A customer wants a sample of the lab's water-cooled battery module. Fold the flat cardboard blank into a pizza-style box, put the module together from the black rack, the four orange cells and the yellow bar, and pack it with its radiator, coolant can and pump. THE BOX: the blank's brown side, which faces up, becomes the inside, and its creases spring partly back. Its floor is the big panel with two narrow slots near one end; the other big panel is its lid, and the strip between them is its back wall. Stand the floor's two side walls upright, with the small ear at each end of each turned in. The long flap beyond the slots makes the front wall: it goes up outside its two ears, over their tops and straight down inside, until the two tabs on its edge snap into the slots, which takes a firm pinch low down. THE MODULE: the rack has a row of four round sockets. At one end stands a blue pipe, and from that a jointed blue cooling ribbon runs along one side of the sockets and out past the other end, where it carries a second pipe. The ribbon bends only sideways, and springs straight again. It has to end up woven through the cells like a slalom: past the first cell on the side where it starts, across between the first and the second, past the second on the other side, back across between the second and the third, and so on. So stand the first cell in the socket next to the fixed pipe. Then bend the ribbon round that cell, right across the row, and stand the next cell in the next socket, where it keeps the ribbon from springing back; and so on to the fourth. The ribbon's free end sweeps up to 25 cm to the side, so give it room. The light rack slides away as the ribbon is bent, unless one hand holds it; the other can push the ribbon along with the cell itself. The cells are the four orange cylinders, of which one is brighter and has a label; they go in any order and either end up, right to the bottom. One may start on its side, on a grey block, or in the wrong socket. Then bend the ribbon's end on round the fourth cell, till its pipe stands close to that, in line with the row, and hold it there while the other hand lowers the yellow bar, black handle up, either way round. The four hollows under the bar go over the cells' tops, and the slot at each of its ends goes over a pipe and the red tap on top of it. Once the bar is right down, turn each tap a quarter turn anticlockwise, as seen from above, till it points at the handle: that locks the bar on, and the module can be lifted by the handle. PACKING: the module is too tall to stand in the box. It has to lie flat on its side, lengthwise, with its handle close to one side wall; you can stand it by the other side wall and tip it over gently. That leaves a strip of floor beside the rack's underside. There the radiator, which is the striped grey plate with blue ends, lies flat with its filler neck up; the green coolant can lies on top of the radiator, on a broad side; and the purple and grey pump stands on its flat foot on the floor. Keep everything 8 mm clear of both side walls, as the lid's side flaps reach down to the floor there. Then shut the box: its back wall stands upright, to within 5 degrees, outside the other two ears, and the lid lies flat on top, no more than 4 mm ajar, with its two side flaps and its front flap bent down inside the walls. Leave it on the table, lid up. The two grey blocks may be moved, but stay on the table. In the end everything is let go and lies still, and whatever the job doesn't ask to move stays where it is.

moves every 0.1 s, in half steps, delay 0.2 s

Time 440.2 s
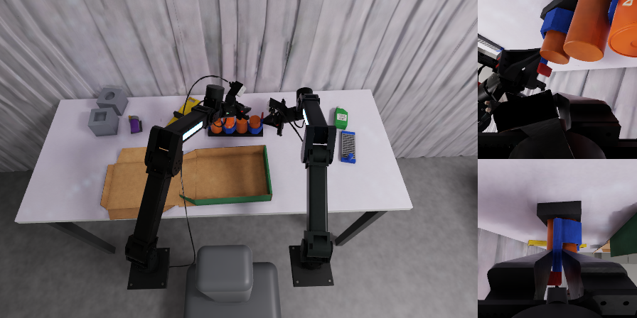C560 R522733428419555517480502402011 L510716432576546546438529573000

R498522494
R498520494
R498520494
R500520494
